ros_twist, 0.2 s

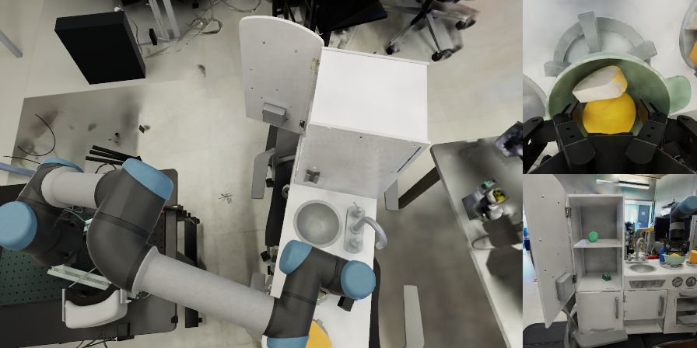R 777 -166 150, -22 14 -96, -54 -84 0, 66. Camera 633 -270 1133, 3 41 -91, 100 -7 0

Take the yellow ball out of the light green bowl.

twist: {linear: {x: 0.002, y: -0.003, z: 0.006}, angular: {x: 0.00, y: 0.00, z: 0.00}}
gripper: {position: 0.026}
